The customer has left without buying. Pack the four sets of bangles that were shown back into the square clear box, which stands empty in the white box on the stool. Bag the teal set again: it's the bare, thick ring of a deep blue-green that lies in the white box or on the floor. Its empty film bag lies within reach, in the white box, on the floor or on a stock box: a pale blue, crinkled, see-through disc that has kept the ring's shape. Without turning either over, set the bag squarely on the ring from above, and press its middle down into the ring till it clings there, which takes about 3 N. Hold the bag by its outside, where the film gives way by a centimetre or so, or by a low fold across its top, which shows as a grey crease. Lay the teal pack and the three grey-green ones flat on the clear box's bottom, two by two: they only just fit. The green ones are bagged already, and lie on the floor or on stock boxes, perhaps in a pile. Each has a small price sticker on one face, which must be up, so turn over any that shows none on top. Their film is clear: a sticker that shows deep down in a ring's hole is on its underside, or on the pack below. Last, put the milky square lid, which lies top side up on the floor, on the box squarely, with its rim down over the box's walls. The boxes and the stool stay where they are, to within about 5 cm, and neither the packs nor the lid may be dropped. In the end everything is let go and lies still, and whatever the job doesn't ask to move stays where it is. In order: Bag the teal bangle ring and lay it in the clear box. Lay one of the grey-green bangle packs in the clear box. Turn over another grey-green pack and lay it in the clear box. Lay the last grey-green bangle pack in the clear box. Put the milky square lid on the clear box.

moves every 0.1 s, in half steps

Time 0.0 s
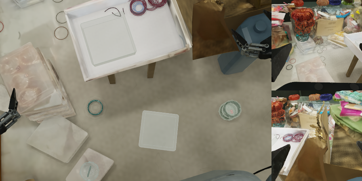C576 R570702348450527582585501552102e626707202 L411700301499527596600496502101e446711150

L510524486494502500460
L520550474487504502460
R509522482499488489486e546444486 L524562467484504504460e494444448
R517544463500476479486e567412477 L526560468485504502460e486436446
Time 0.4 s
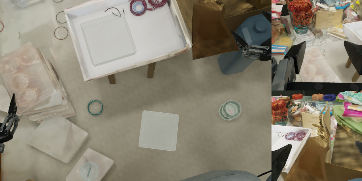C576 R569702347447527580583499555099e628704201 L414707297500532595600498500060e446706145

R529566456497472472490 L528564466483506501466
R530568459497474472500 L528564466483506501479
R530564461497474474500 L528562468483506501492
R528562460497472474500 L530560469483506501500e482446470
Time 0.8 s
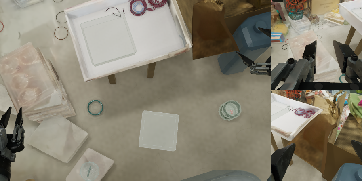C576 R574716337437540566566483573088e638689199 L419721290503545589600499497027e446697137

R530562461497472472500 L528560468484506504500e475442470
R527562462499474475500 L530564467483506501500
R523562463499474475500 L528564468483504501500
R523564463497474474500 L528562468485504502500
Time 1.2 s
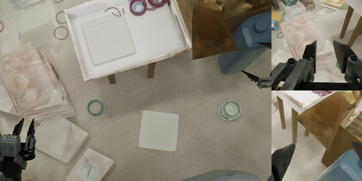C576 R578729329433553553545472585088e643681201 L425733284505554584600501493026e442688133

R521564464499472475500 L528562468483506501500e476460489
R520566466499472475500 L528562468483506501500e467458493
R516568465497472474500 L528562468483504501500
R514568466497472474500 L528564466482504503500
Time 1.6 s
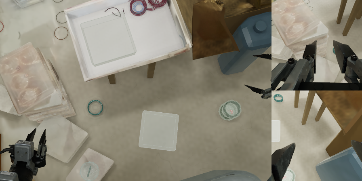C576 R582741322435565539521466592088e648676206 L430745278507564577599501490026e438682132

R513570468497472474500 L528564466484506504500
R513570468499472475500 L528562466485506502500e470476504
R511570470498470477500 L526562468483504501500e463476506
R508570471496472476500 L528562466483504501500
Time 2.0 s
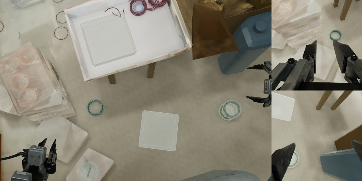C576 R585755316442577526495464593088e652671214 L435758272508572569599502486026e433679133

R509572476497472474500 L530562467484504499500
R505572474499470475500 L526562466483506501500
R507572477499470475500 L523560469484506504500e463494519
R504570480498472477500 L525560470485504502500e461494520
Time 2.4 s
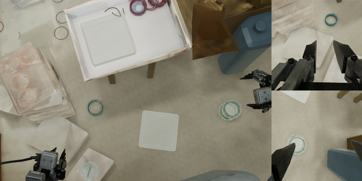C576 R586770312453587515469468589088e656666228 L440770265509579560598502483026e428678135

R505570483498472477500 L530562467484504499500
R505572481497472474500 L528562466485504502500
R507572481497470474500 L526560468484506504500
R503566482498474477500 L528560468485506502500e465510528
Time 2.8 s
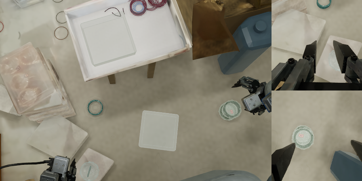C576 R587782310465593507449474582088e657659247 L445780259510585551598501480026e425681138

R510546486499482483500 L515534484491504502500e461498526
R517550484498478479500e493592473 L517538478489504501500
R502564492500476479500e485642450 L520550473487504502500
R487560501501478482500 L523556471485504502500
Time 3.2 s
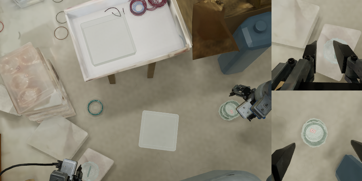C576 R590796306482598501430486570088e654671250 L449791253510590542597501476026e419683144

R495550503501480484500 L519546478489502501500e475516528
R496542499499484487500 L513536483491502502500e468506531
R500524500500492494500 L510522486494504500500
R499520498500492494500 L509518490496502501500
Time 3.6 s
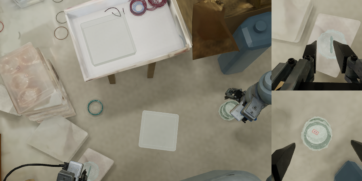C576 R590803306490599500423492563088e650683250 L452797250510592537597500475026e416685148

R504522499500490492500 L507520491496500501500
R498524493500492494500 L507520490496502501500e474500524
R503520497500494494500 L502516492e467494530
R501516496499494496500 L504514493496502501500
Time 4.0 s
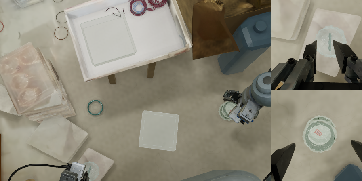C576 R590807306495600499419496558088e648687250 L453800249509593535597500474026e412685152

R501516498499494496500 L507514491
R501516498500494494500 L505512495496500499500e481500522
R501516498500494494500 L504514493e473498528
R501510498 L501508498
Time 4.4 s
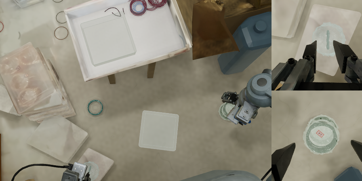C576 R591809305499600499416499555088e647690250 L454803248510594533596499474026e410686155

R501504498 L503504497
Le491498508
Le491498508
hold
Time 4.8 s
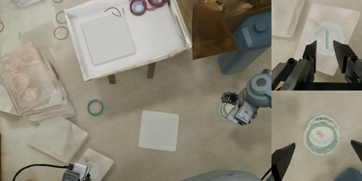C576 R591810305499600499416499555088e646690250 L454803247510594533596499474026e409686156

hold
hold
R504510507 L507520504
R509518513 L516540509499500502500
R507528510 L513542506
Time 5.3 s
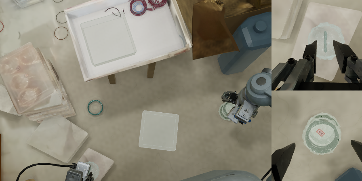C576 R592811306499600499416500555088e646691251 L456807248509594533597500474026e411690156

R503534503 L504534501e488516528
R499534498 L498526501e477504531
R501528498 L496520499
R500518500 L500514500
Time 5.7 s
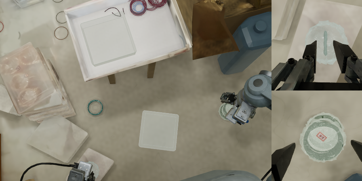C576 R592818307499600499416500555088e643695250 L456812248509594533596500474026e409692160

R500512500 L500510500
R498506501499500502461 L502504501500500500474e488498513
R498502499499500502461 L500500500500502500474e486494513
R500500500500502500472 L496500501500502500484
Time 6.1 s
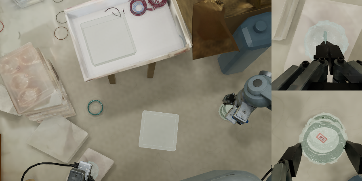C576 R592819307499600499416499554063e643696250 L456813249509594533596500474002e408692162

R500500500500502500487
R498500499500500500487
R498500499500500500487
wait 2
R498494499 L500494500
R498486499 L500488500
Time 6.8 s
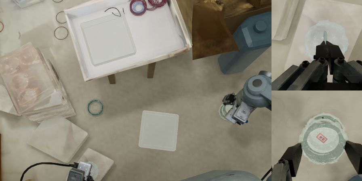C576 R592819307499600499416500555063e643696250 L456813249509594533596500473002e407691162

R499470502 L502472501
R505456504 L502458499e471470515
R503470505 L504470501e475478516
R501488502 L508488502
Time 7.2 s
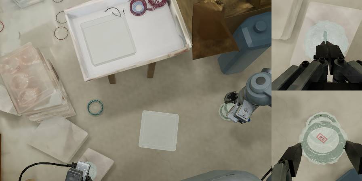C576 R592813307499600499416499555063e645693251 L455807248509594532596500473002e404687164

L506498500
L504498501
R504498501 L504498501
R504498501 L504498501
hold
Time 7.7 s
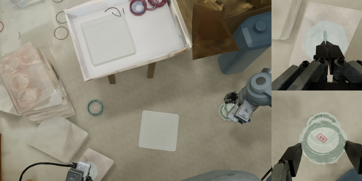C576 R592813307499600499416500555063e645693251 L456807248509594532596500473002e404687164

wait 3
R480478505
R460456509
R444444521
R458462517 Le486496519
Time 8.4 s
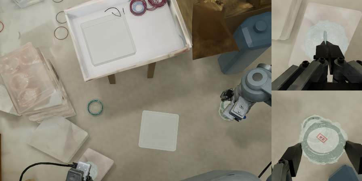C576 R586805308500600498417501555063e644693252 L456807248510594532596499474002e403687164

R457462513 Le483494522
R452454509
R440444514
R455462512e495498526
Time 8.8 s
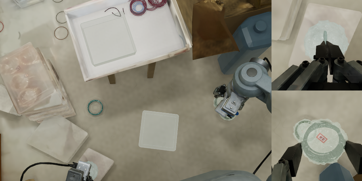C576 R579797309500600498417501555063e643695254 L456807249509594533596500473002e402686166

R457460511e498492530 Le483494522
R459452505 Le480492526
R446444507
R457462504
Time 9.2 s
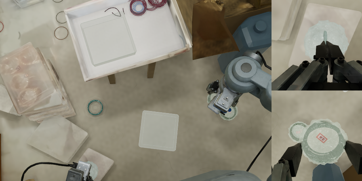C576 R570787311500600499417500555063e641695260 L456807249510594533596500473002e400685168

R457462504e495488538
R454452501e492482550
R450440509 Le486494521
R463460506 Le486494521
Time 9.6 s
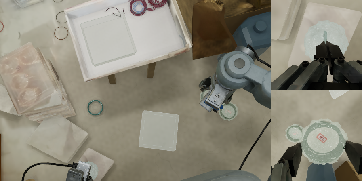C576 R563779311500600499417501556063e639694267 L456807248510594532596499474002e399685170

R459462505501496502490e489488538
R456452502e492460566
R452440507502494501490
R469458508502494501490
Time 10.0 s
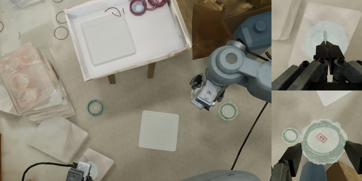C576 R554770311498600498416500554063e637689277 L456807248510594532596499473002e398685171

R469460508e488456557 Le489496518
R463452506e482442572 Le488494520
R454440514504494499490
R470460512502494499490
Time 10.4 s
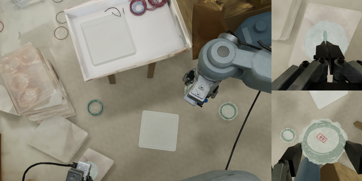C576 R546760312498600498415500553063e633679290 L456807249510594533596499473002e397684173

R464460509e475456551
R460452509e468442560
R452440522504496499490
R468460516
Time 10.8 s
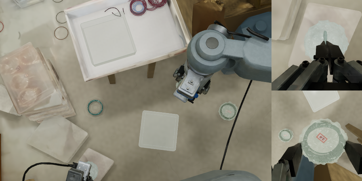C576 R539750313499600498414500551063e627669300 L456807248510594532596499473002e397684173

R468462518 Le491496516
R462454516500498500490e465446542 Le491496516
R451444526
R469462522504498499490
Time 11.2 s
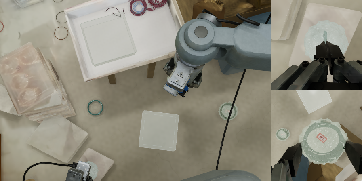C576 R531741315498600498414500550063e620661308 L456807249509594533596500473002e396684175

R468464524e467456528 L503494518500492500499
R461458526500496500490e460446532 L507488535500484500499
R451448540 L511482549502482501499
R469466529 L507488535502490501499e501518519
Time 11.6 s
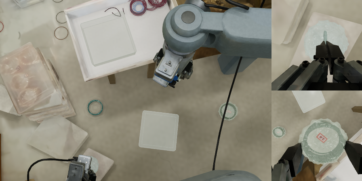C576 R524733319498600498413500549063e613653313 L457805254506594533599500483002e399689175

R465470529e463454521 L511488543501486498499e504526524
R456466537502498499490e452446524 L509486555500480500499
R466472538 L511486549502484501499
R469478537 L510490553502482501499
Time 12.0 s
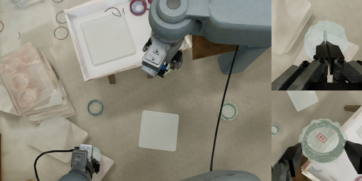C576 R517728324498600499412499548063e607646316 L459803262502594533600500493002e401695177

R459476540500498500490e454458516 L509492563500476500499e524550534
R447474554e443448517 L509492577502472499499e526556547
R453478564502498499490 L502496580502474501499
R453488562 L504504574500474500499
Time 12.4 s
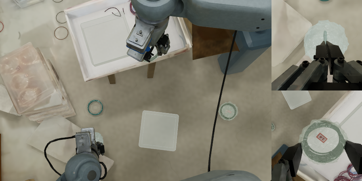C576 R507724334499600498411500546063e595639320 L461803276496594533599500514002e409708185

R452494559 L498506579502472501499
R453500557e439466510 L493512575502472501499e528542562
R451506557e436462507 L491514574500472500499e524534569
R457508565 L486520573499474502499
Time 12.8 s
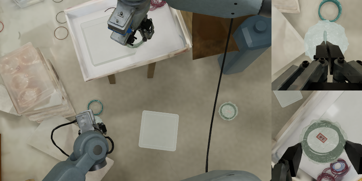C576 R497724344499600498411500545063e583635322 L460805291489594532594499534002e417717195

R455512562 L488524571499474502499
R473510536 L489516540499484502499
R477512531e459476499 L490516537500486500499
R474514534e453472497 L490522537499482502499e515512542
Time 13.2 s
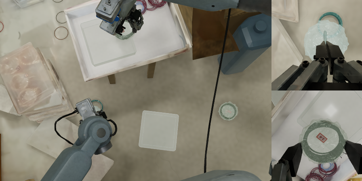C576 R490727351498600497411500546063e574634323 L459809300485594530588499547002e423723202

R476510541 L490520541499482502499e516512546
R488506528 L493510525499492502499
R488508520 L496510520500496500499
R485510516e472486496 L496512520500494500499
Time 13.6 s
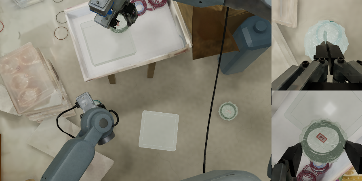C576 R486728356498600498411500546063e568633323 L458812305483594528585500553002e426725208

R485510516e470482496 L498512522
R492504521 L499508518499496502499
R493504519 L498506516
R490506514 L498506516502496501499
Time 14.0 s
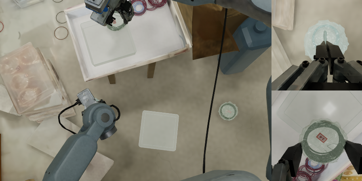C576 R484730358499600498411500546063e563632322 L458814308482594528583499556002e429726211

R488508511 L495508517
R490506514e478492496 L497506518499498502499
R493504509e483486495 L496500513
R501498511 L497498510
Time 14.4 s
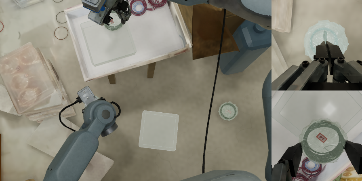C576 R483731359499600498411500546063e560632322 L458816310482594527582499557002e430726212

R500496506 L496498505
R499498504 L496498505
R499498504 L497496503
R499498504 L497496503
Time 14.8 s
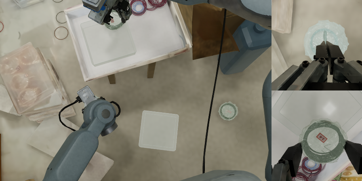C576 R483731360499600498411500546063e560631322 L458815310481594527582500557002e430726213

hold
hold
hold
hold
R502526501 L504522499
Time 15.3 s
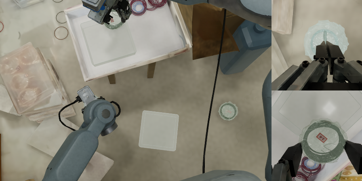C576 R483731360499600499411499546063e560632322 L458816310481594527582500557002e430726213

R504552501 L507544498
R507558498 L504552495
R505548495 L499546496
R502536499 L497534497
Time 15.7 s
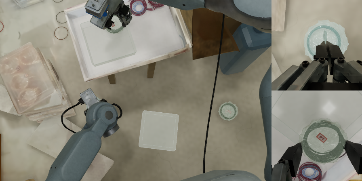C576 R483739360499600499411499546063e559635322 L459824310481594527582500557002e432727214

R503534497 L498526499
R501532496 L498518501
R501532496 L499514502
R501526498 L499512502
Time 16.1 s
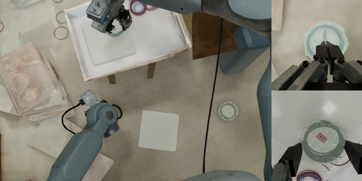C576 R483746360499600499411499546063e558639323 L459828310481594527582500557002e433728215

R502518499 L500514500
R502510501500500500514 L498508501e508504494
R502506499500500500507 L498506499e509504492
R502504499 L499506496
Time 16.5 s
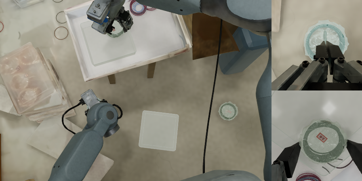C576 R483747360498600499411499546070e558640323 L459828311481594528582500557002e434728215

R502504499 L499506496
R502504499 L499506496
R502504499 L499506496
R502502499 L499504496
L499504496
R502482501 L499496496
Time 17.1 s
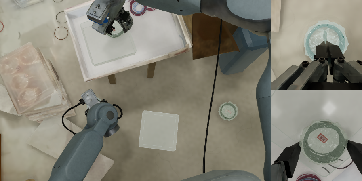C576 R483747360499600498411500546070e558639323 L459828311481594528582500557002e434728214

R502464501 L499486496
R498438501 L501464496
R496424501 L503444503
R495434503 L504458507
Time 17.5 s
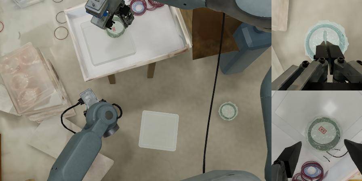C576 R484737360499600498411500546070e560634322 L458822310481594527582501557002e433728213

R495452503 L505482505
R496466499 L502496501
R496472499
R498476499
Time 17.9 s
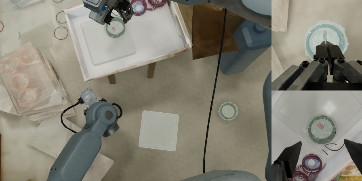C576 R484731360499600499411500546070e561631322 L459821310481594527582500557002e432728213

R498480499
R498480499
R496480499
R498480501
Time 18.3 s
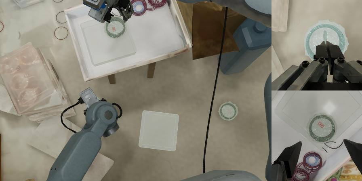C576 R484728360499600499411500546070e561629321 L459821310481594527582500557002e432728213

R498486501
R498490501e495484495
R498494499e495486496
R499496504
